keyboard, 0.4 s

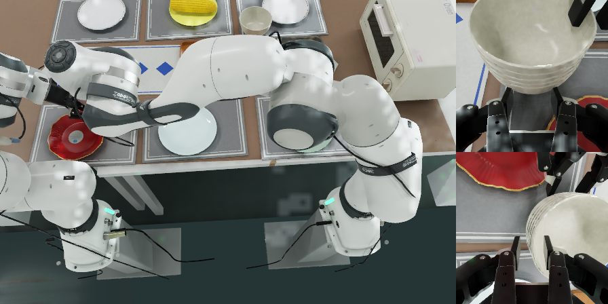R -335 829 505, -4 98 21, -15 -21 97, 31. L -403 888 561, 74 67 4, 5 0 -100, 47. Camera 931, 0 91 41, 100 0 0

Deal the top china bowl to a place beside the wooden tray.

L> x1
